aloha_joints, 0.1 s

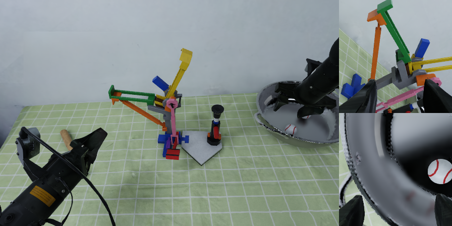R joints -5 109 -83 11 53 9, 437 -297 118, 28 13 -95, -29 -93 -22, 58. L joints -10 70 -7 17 -56 -68, 294 191 202, 91 -40 -9, -14 -52 84, 38. Camera 13 14 547, 71 4 -70, 0 -100 -7
[-0.170, 1.223, -0.116, 0.289, -0.984, -1.192, 0.38, -0.080, 1.898, -1.450, 0.196, 0.919, 0.151, 0.58]

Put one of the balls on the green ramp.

[-0.170, 1.223, -0.116, 0.289, -0.984, -1.192, 0.40, -0.103, 1.933, -1.478, 0.146, 0.943, 0.245, 0.58]
